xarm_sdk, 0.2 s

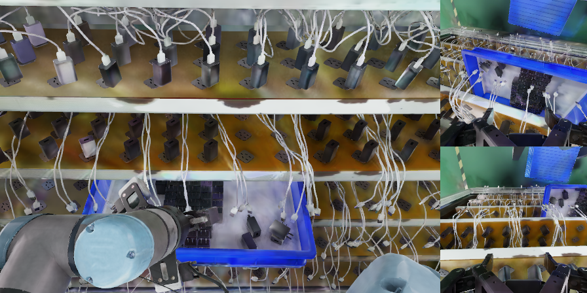R 373 -463 314, 46 2 -89, 0 100 2, 87. L 270 64 85, 64 -19 -75, -4 96 -28, 88. Camera -110 6 661, 71 -2 -70, -1 -100 1
right.set_servo_cartesian([373.4, -463.1, 313.7, 178.5, 27.1, 179.1])
right.set_gripper_position(844)
left.set_servo_cartesian([269.6, 64.1, 84.6, -159.1, 37.0, -164.6])
left.set_gripper_position(850)

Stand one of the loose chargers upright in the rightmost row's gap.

right.set_gripper_position(850)
left.set_servo_cartesian([226.0, 36.6, 64.3, -151.8, 37.3, -161.7])
